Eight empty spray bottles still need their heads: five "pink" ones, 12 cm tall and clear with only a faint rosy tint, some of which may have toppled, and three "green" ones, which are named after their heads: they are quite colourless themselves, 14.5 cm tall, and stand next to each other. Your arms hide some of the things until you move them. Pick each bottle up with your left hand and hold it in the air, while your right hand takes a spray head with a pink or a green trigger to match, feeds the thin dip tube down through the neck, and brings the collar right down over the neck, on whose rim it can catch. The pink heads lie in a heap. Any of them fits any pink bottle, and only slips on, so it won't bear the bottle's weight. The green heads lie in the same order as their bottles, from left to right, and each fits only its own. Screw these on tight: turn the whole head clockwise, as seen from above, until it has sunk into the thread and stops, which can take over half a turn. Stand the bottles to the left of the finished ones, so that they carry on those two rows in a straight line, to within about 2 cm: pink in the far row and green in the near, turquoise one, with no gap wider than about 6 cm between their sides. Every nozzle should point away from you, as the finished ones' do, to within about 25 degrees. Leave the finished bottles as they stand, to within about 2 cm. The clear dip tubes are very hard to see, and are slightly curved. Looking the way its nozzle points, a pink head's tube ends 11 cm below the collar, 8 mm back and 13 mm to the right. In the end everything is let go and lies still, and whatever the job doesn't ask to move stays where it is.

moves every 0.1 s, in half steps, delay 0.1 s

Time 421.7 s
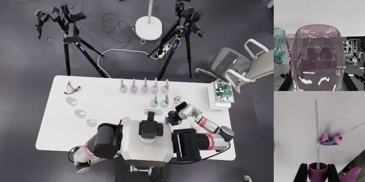C571 R564809290465592484517490402029e627729255 L475806290517544588402500518070e412742223

hold
hold
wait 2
R491492508501502503490e499502502
R467472525501504511490e494510511
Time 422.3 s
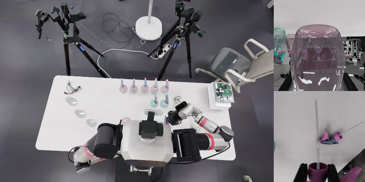C571 R564809290465592485516490402029e626730256 L475806290517544588402500518070e412742223

R435442546499506523490e486520525
R408410563498508533490e478528537
R394380569497506541490e473532546
R386350562497500547490e466532554
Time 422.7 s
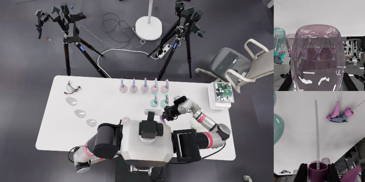C571 R546791301444581484513490401029e622735262 L475806290517544588402500518070e412742223

R391328547498494552490e462530561
R403316528498486552490e457524562
R422316507499480550490e456520564
R444328491501476544490e458514558
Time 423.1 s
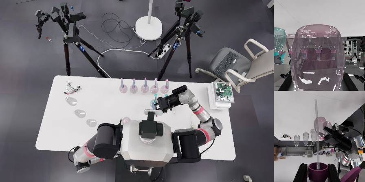C571 R526754306420555476526495403029e614740274 L475806290517544588402500518070e412742223

R465356478501476536490e463508549
R480392477502480528490e471504537
R492436485503488518490e483502522
R497476495502496507490e493500508
